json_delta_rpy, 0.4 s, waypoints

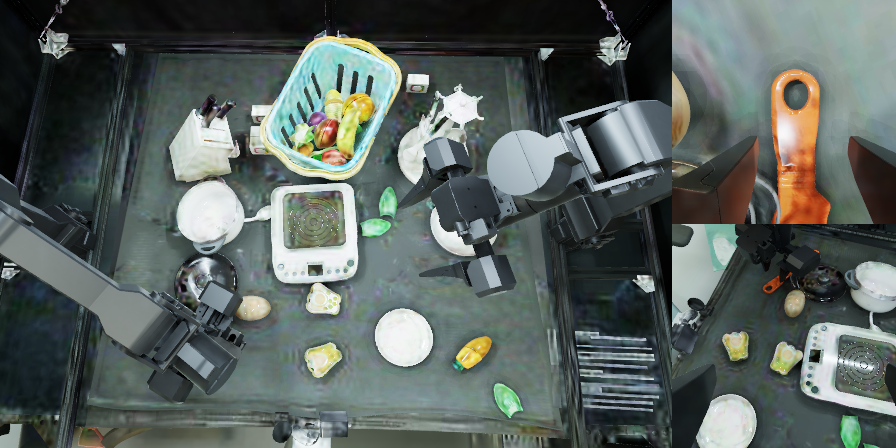R -86 -123 306, -18 72 -67, 97 25 1, 86. L -195 193 38, -5 -11 -99, -88 48 -1, 45. Camera -241 -23 878, 29 0 -96, -2 -100 -1

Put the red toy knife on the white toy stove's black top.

{"right": {"position": {"x": 0.0, "y": 0.0, "z": 0.1}, "rotation": {"roll": 0.1, "pitch": 0.0, "yaw": 0.0}}, "left": {"position": {"x": 3.5, "y": 0.5, "z": -27.8}, "rotation": {"roll": 0.0, "pitch": -0.2, "yaw": 0.0}, "grip": 0.53}}
